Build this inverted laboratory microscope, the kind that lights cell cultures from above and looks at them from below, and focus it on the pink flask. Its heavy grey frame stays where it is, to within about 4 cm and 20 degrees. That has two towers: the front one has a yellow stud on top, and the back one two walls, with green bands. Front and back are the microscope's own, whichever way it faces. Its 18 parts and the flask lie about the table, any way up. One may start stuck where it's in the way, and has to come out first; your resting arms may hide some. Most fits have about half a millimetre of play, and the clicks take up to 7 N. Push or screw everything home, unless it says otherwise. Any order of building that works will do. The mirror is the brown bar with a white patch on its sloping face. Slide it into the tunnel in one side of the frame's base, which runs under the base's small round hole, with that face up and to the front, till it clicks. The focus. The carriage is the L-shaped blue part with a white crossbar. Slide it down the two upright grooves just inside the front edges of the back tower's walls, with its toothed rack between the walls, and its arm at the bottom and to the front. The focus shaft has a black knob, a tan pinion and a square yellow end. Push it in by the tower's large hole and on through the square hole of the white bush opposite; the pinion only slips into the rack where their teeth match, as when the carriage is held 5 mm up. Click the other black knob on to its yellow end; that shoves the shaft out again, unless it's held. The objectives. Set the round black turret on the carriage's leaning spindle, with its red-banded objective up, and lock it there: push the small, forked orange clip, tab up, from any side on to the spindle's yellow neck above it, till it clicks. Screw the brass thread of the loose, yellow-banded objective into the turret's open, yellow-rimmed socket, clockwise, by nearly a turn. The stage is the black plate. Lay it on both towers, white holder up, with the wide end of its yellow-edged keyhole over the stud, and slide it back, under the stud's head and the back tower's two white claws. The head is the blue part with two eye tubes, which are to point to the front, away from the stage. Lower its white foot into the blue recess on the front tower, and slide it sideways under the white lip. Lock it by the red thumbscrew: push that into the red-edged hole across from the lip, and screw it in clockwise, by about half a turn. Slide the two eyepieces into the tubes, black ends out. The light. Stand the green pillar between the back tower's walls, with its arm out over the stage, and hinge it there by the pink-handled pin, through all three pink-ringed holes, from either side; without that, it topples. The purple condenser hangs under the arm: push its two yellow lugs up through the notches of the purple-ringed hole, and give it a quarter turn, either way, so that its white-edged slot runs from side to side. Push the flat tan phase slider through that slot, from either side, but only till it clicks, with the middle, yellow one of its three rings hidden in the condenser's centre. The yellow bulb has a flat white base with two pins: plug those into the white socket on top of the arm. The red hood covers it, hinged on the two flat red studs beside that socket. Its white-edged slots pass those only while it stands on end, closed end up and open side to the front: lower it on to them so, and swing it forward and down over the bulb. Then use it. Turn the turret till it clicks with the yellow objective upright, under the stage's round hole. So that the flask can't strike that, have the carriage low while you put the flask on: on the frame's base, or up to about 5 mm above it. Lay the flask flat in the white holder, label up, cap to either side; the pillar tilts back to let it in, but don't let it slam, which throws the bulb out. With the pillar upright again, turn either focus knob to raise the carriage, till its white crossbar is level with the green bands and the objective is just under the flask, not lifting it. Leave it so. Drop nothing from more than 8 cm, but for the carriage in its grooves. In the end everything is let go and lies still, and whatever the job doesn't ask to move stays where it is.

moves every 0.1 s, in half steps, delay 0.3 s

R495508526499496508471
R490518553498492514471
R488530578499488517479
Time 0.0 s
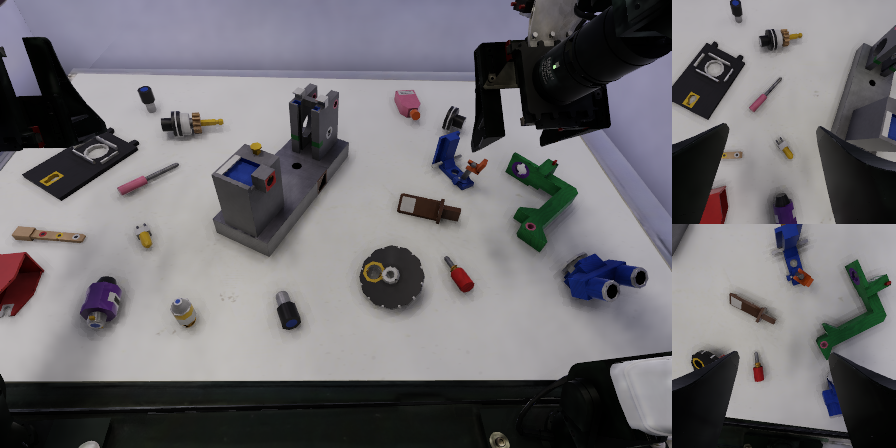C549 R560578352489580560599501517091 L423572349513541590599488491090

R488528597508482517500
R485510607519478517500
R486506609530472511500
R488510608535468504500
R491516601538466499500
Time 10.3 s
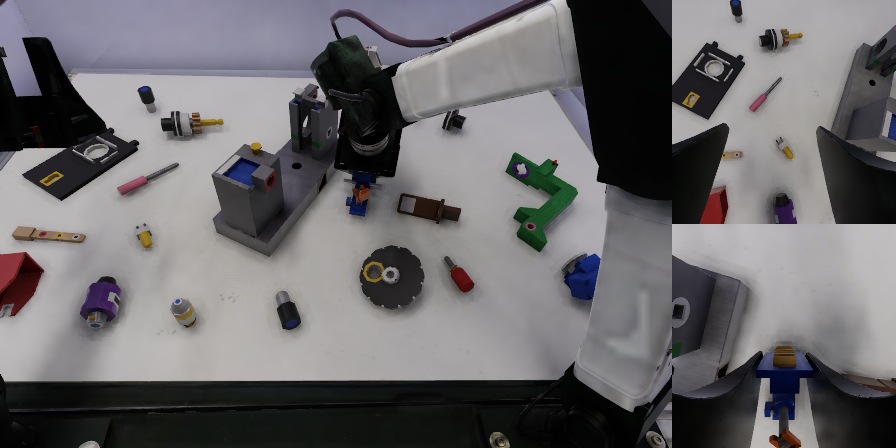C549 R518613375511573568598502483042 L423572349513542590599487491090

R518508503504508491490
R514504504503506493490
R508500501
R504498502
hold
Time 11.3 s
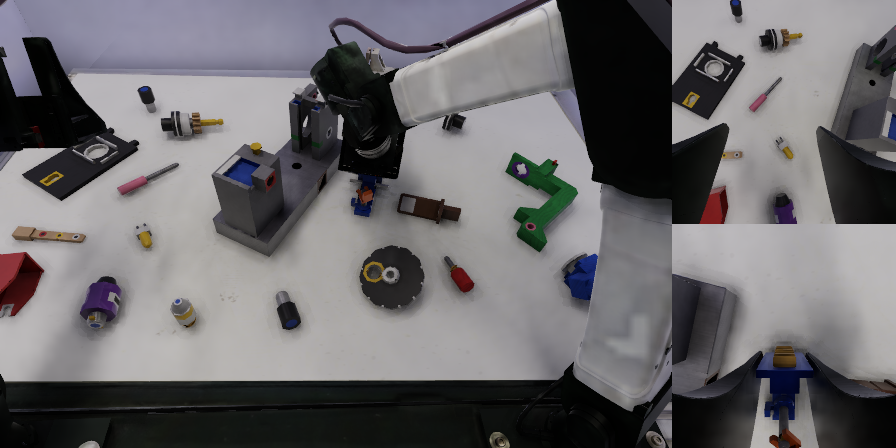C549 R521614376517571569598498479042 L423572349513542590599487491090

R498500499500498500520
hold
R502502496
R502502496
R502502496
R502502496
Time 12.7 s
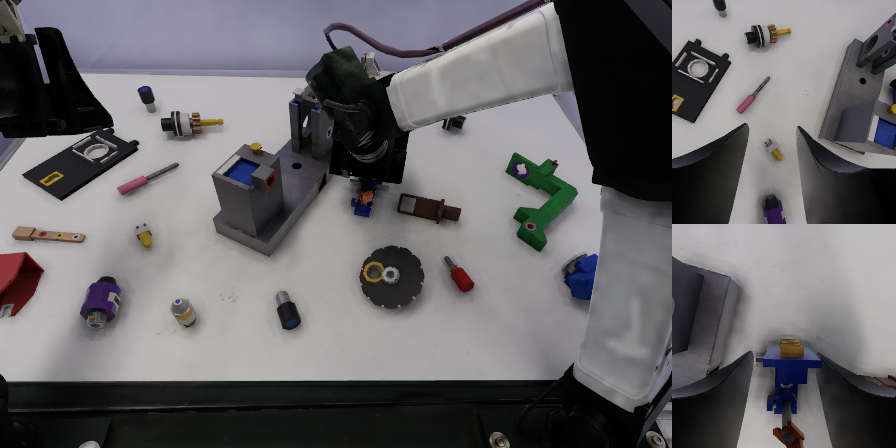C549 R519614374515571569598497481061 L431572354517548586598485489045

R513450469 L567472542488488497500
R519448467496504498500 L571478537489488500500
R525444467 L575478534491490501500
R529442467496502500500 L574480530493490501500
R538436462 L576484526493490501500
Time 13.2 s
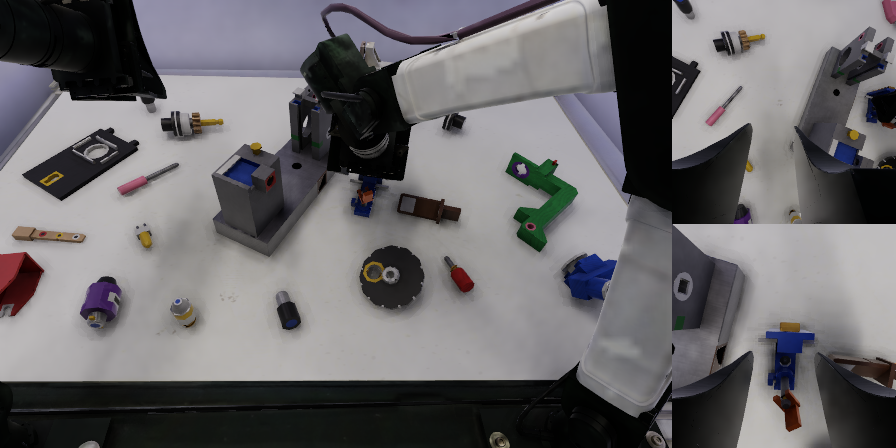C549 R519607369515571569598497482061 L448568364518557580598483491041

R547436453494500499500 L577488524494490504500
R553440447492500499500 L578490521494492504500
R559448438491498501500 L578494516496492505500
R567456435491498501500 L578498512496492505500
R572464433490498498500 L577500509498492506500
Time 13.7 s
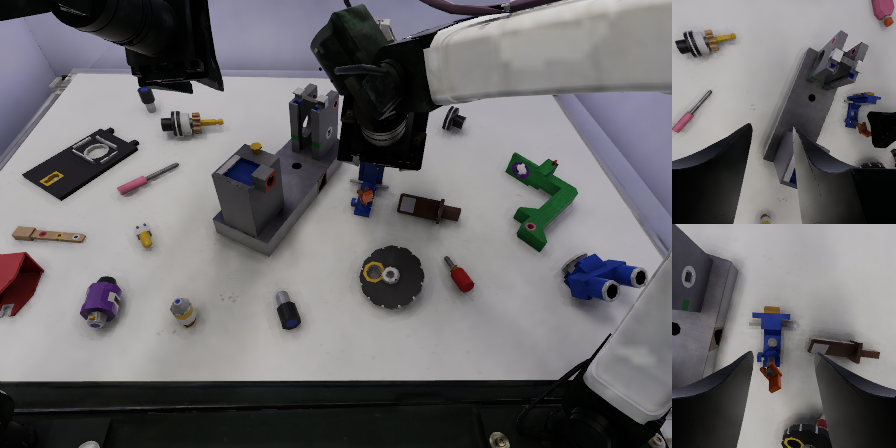C549 R524596363515571569598497482061 L465569369517562576598484491041

R574468434492500499500 L577504507498494506500
R572474433492500499500 L577508503499494506500
R573484431492500499500 L575510502499496506500
R573492431494500499500 L575514498499498506500
R571500432 L574518495499498506500
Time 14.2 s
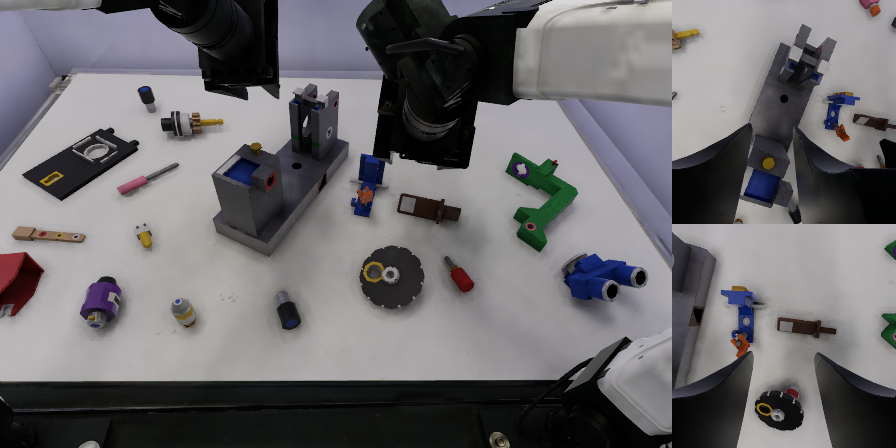C549 R535588352514571569598498482061 L483573370516566573599487491041

R568506433496500498500 L570522493499498506500
R559508443 L571526491499500506500
R550512450496500498500 L569530491499502506500
R545516456496502498500 L567532492499502506500
R536518461 L564534493499502506500
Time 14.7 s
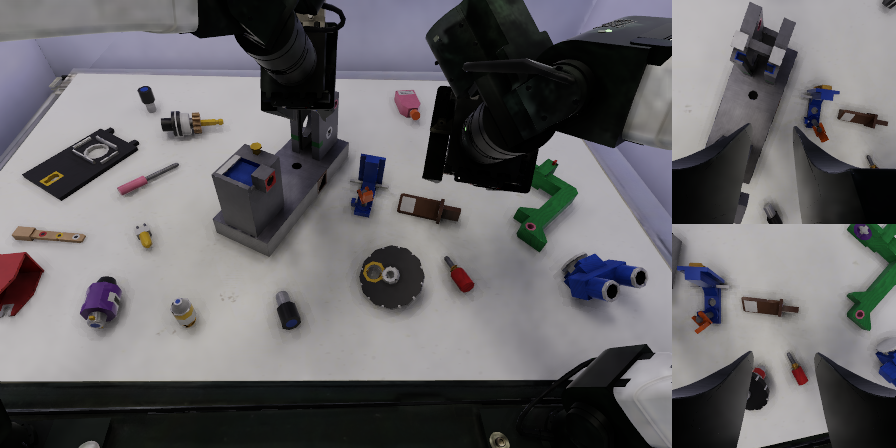C549 R548586340515570570598498480061 L499581367516569570599491487041

R531518468 L559532495502502505500
R524514474496500500500 L549526497502502505500
R519512482 L532512501
R510510487 L529502508506498501500
R506506492 L526498511507496499500
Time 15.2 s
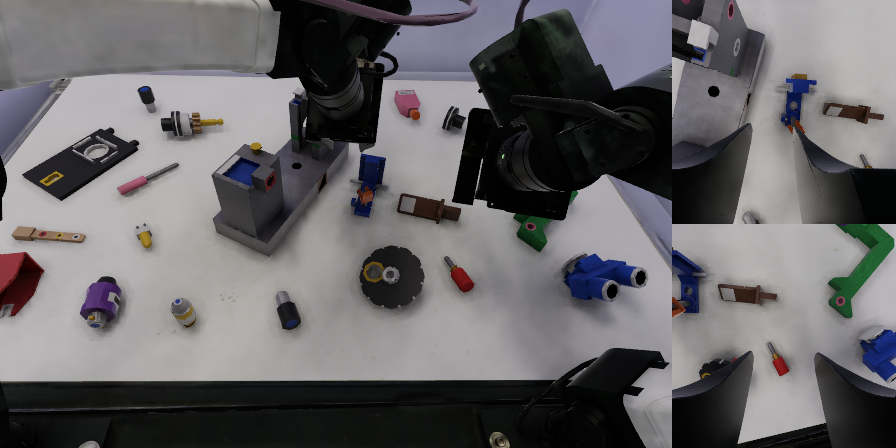C549 R555588334516569570598498479061 L511592364516573566598495481041

R503508493 L527498514507496499500
R503506493 L528500512507498499500
R503506493 L525498513507498499500
R503506493 L523494517508498497500
R501504494 L522490520511496496500
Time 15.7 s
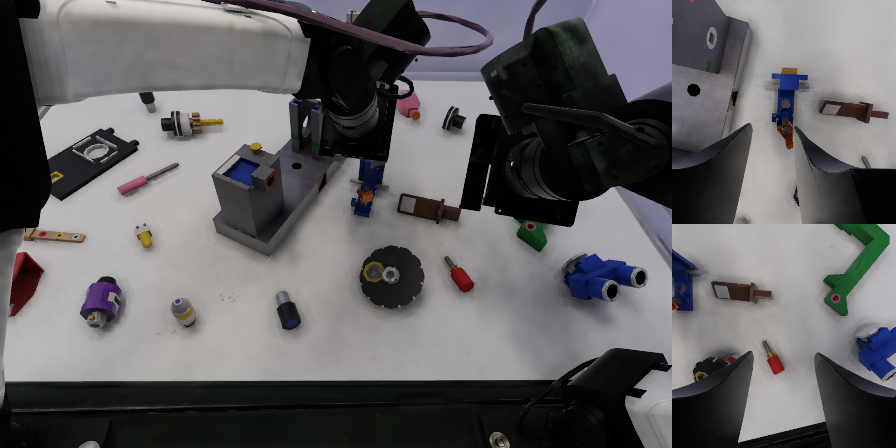C549 R556588334516569570598498479061 L514596363515574565598497480041

R500502496 L520486519511496496500
L518486519511496496500
L517486521508498497500
L518484519509498495500
L516482518508498497500
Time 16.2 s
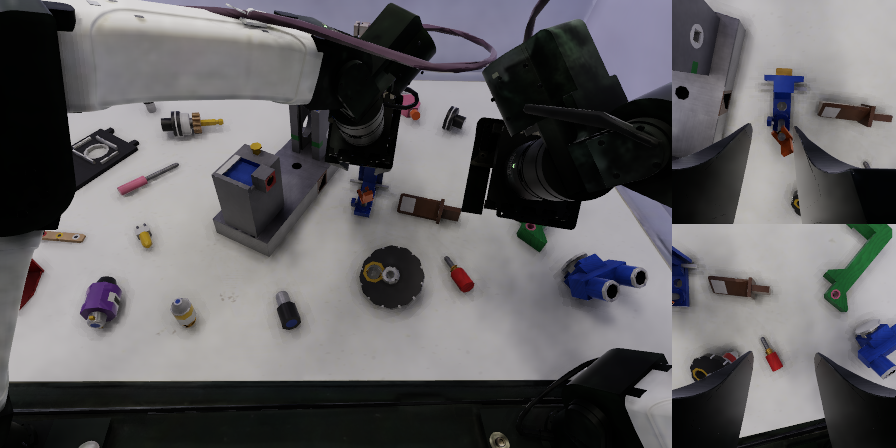C549 R556589332516571569598498480061 L516600364515574565598498480041

L513480514508496497500
L512480514508496497500
L510480513508496497500
L508482512508498497500
L509482510507498499500
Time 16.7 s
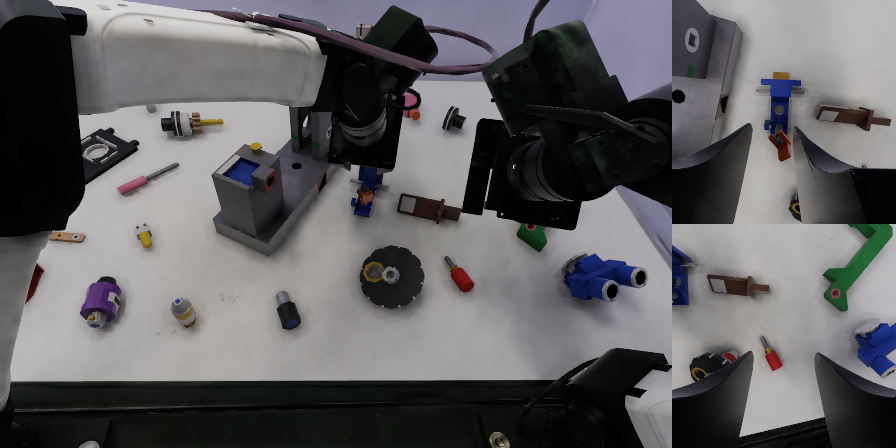C549 R556589332516571568598498480061 L517600365515574565598497480041

L508488508
L505492504
hold
L498504499
L498504499
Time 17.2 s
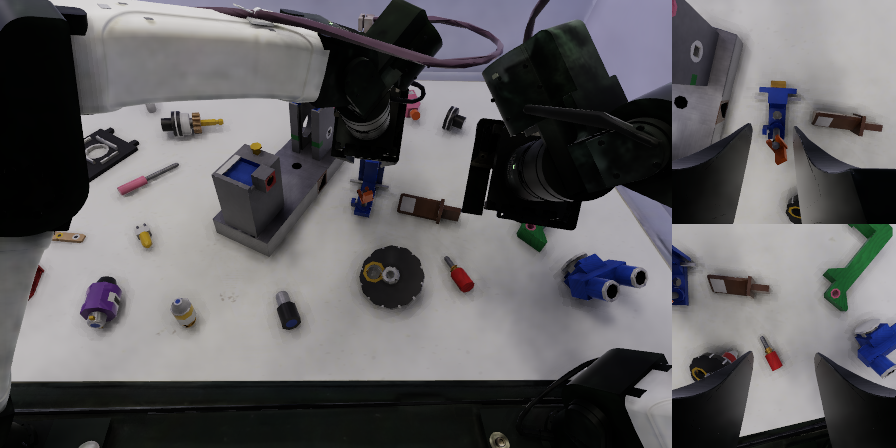C549 R556589332516571568598498480061 L518597366516572568598497481041

L498504499
L498504499
L498504499
L498504499
L498504499
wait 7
L501506503
L502512505
L505516509
L506514511
L510508513
L511502516502504496500
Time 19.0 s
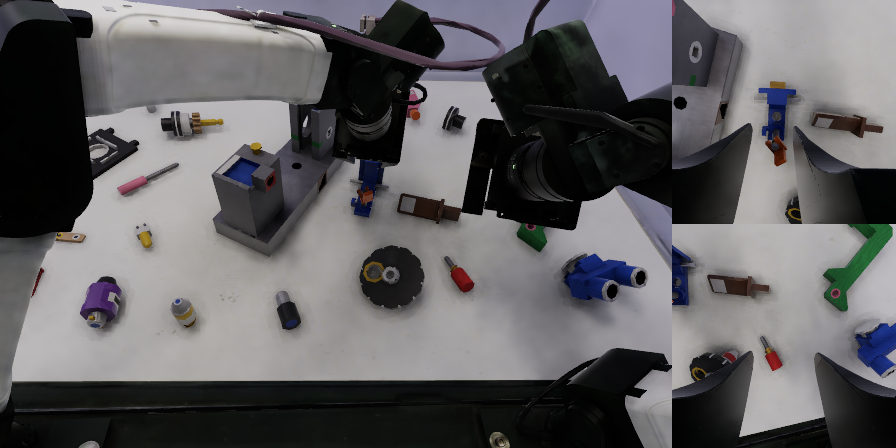C549 R556589332516571568598498480061 L518599366515572568598498481041

L512498518504504495500
L512498523504504495500
L511498524504504495500
L509500524502504494500
L509500525502502494500
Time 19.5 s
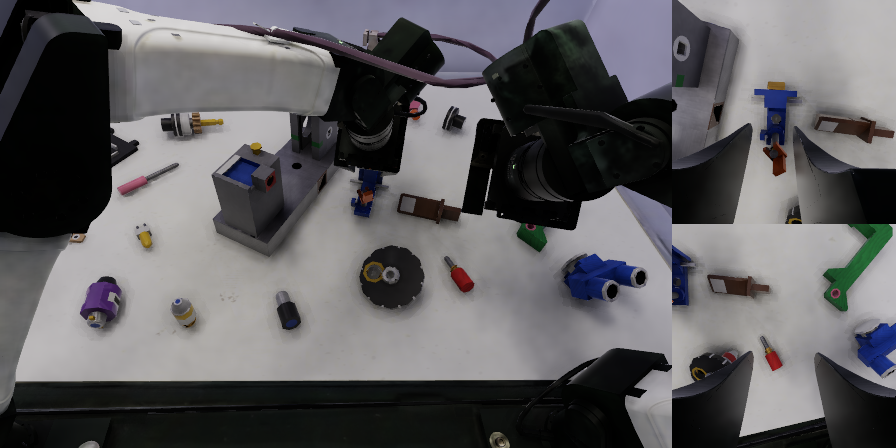C549 R556589332516571568598498480061 L519603367514573567598499481041

L510494528502502494500
L510494526502502494500
L511490524502504494500
L508490521502504494500
L508490521502504494500
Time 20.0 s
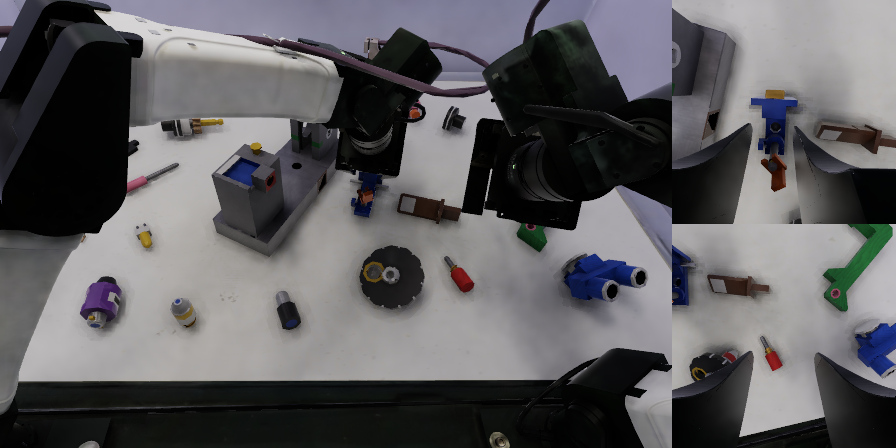C549 R556589332516571568598498480061 L519606369514573567598499481041

L508488521503504493500
L509484519502504494500
L509482515502504494500
L507484514502502494500
L506484511
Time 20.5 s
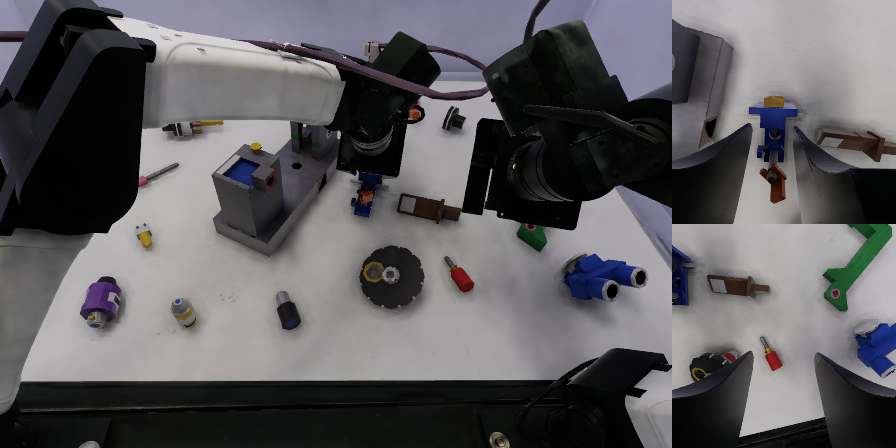C549 R556589332516571568598498480061 L520608371514573567598499480041

L506484511
L506484511
L505488509
L502494505
hold
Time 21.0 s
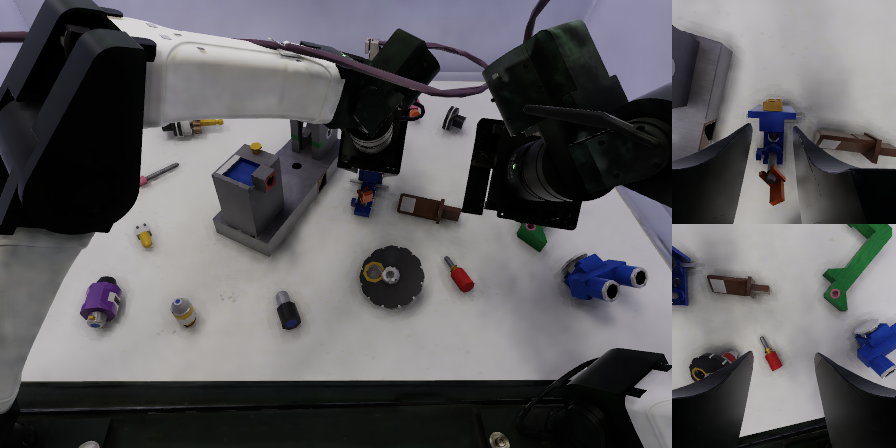C549 R556589332516571568598498480061 L520607372515572568598498480041

hold
hold
L501500498500500500460
L501500498500500500460
L501500498500500500472
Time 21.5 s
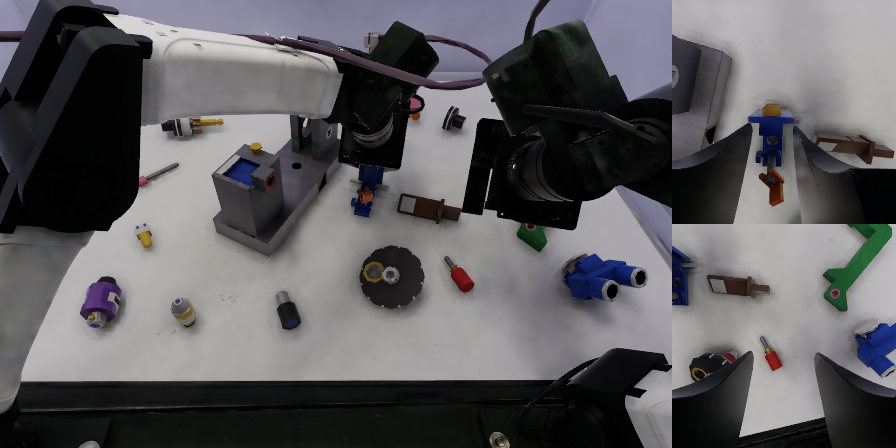C549 R556589332516571568598498480061 L521606373517571568598497479041

L498500499500500500478
L498500499500500500478
L498500499500500500478
L498500499
L498502499
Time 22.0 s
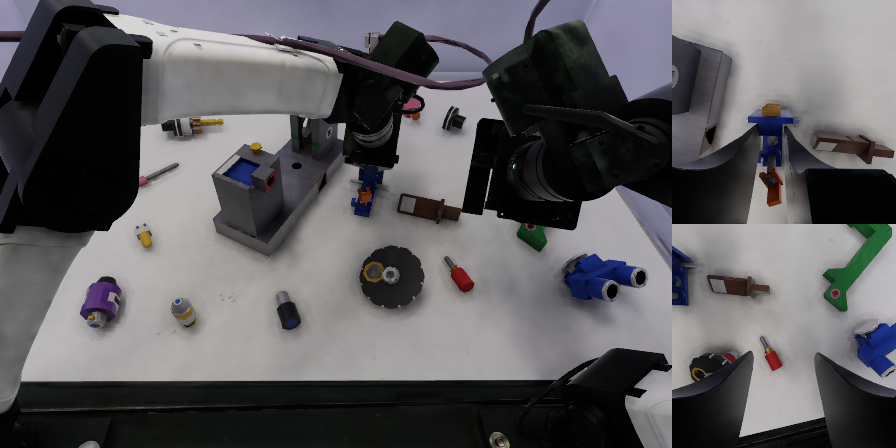C549 R556589332516571568598498480061 L521606373517572568598497479022

L501502498
L499502497
L498486499
L498472499
L496440498497502501490
L494406499495502502490
L485372496490506502490
L470362489485508504490
L444378469478510510490
L425398452470512515490
L404422445469516517490
L391430449471522516490
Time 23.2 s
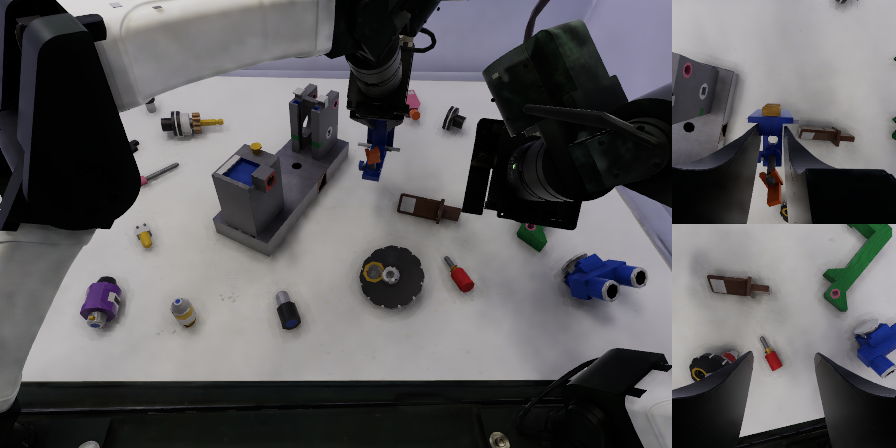C549 R556589332516571569598498480061 L522580375523570567597491476022

L384460465482524516490
L388454487496524509490
L407432499509524499490
L427424517526526490490
L445438531535526485490
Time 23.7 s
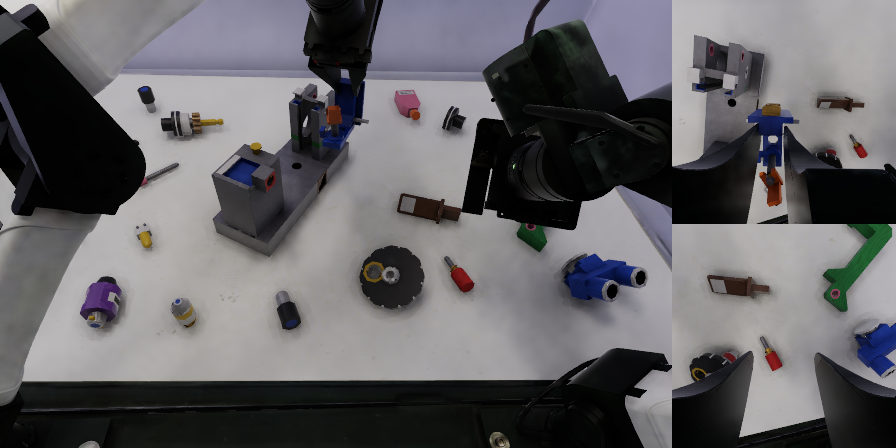C549 R556589332516571569598498480061 L506572372521581555595495470022

L465466520529520489490
L484468526524516491490
L502462536522512490490
L509472530517510492490
L506484527511506494490
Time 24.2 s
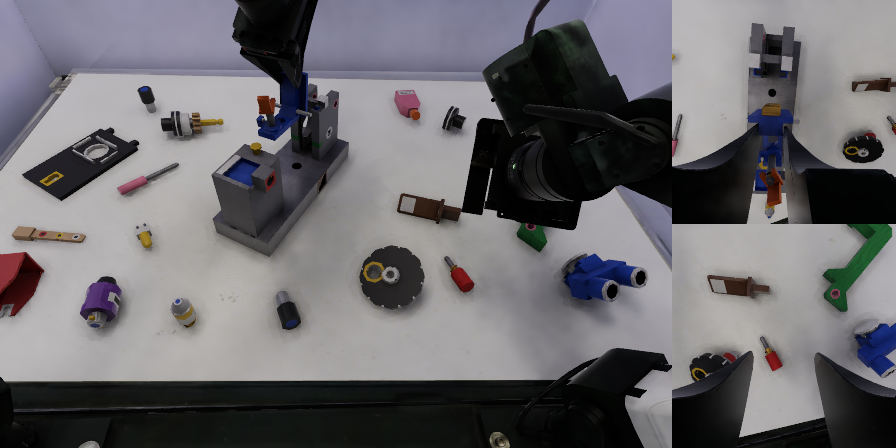C549 R556589332516571569598498480061 L489569373526578557592498461022

L509494524509504495490
L513504521506502496490
L516512522504502495490
L515516522
L514512519
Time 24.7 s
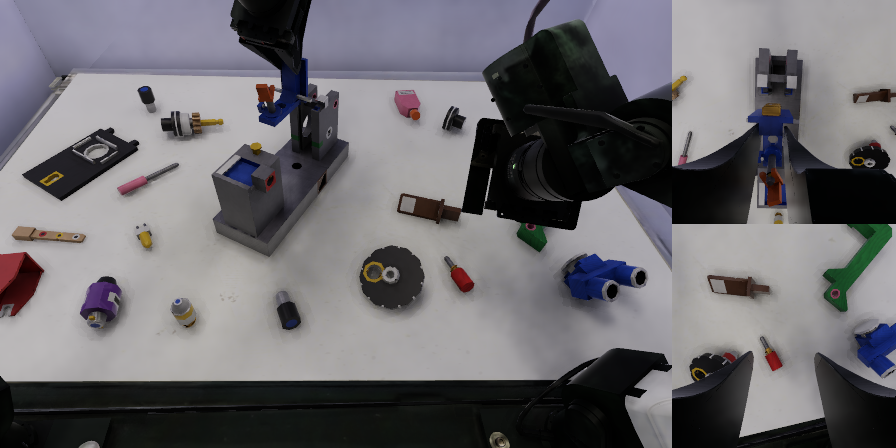C549 R556589332516571569598498480061 L490567378530573562590499457022

L513510516
L510506517
L510506517
L510506517
L510506517
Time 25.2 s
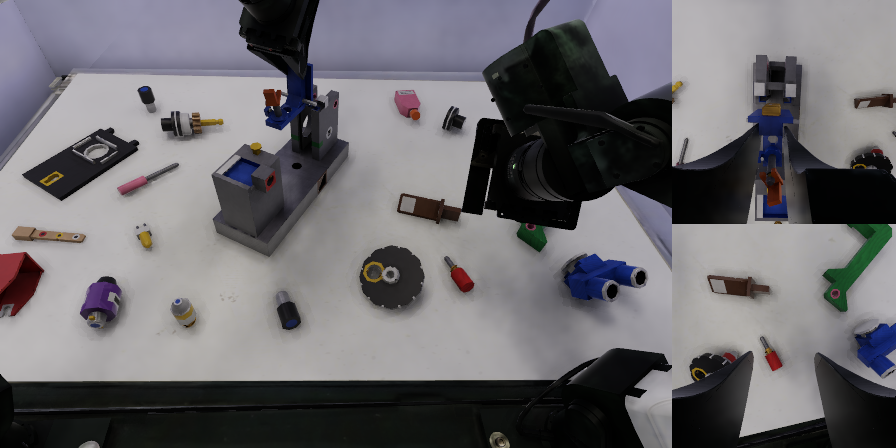C549 R556589332516571569598498480061 L492570381530573561590498457022

L508502512
L506498511
L507492509504502495490
L505492509
L506494507
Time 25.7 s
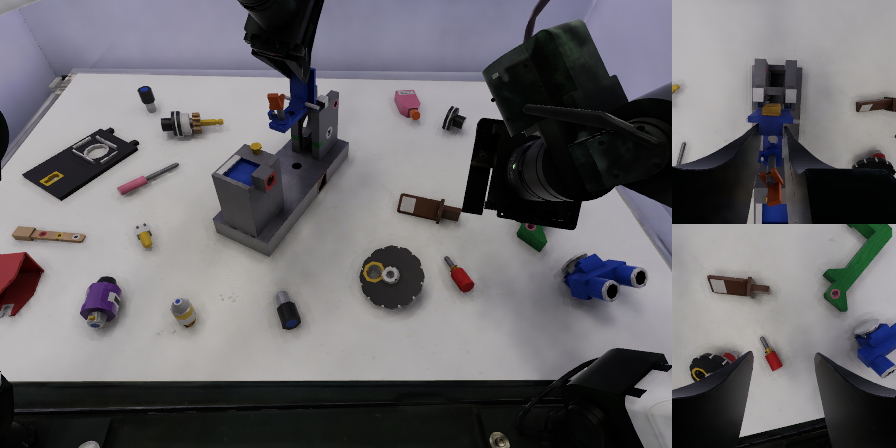C549 R556589332516571569598498480061 L492572382530573561590498457022

L506494507
L504494506
L503496503
hold
hold
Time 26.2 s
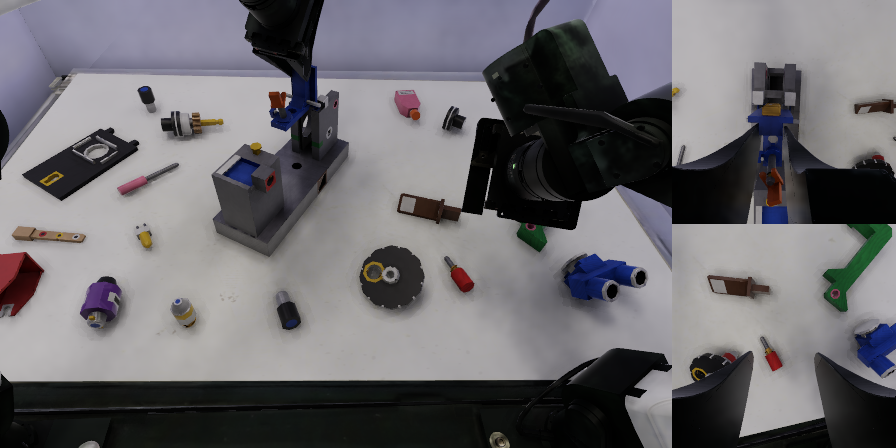C549 R556589332516571569598498480061 L493571383532572562590498457022

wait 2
L498504499
L498506499
L498508499
L499512497
L497512497
L497512497
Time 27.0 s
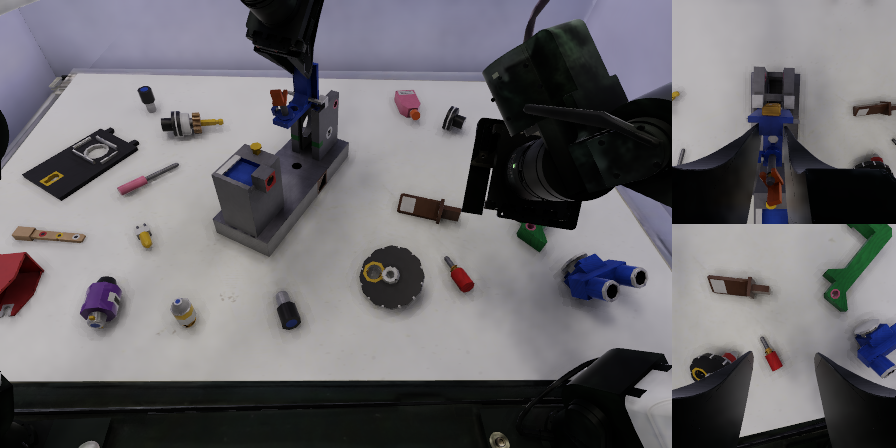C549 R556589332516571569598498480061 L493571383533571562590497456022

L499510497
L499506497
L497506497
L497504497
L497504497
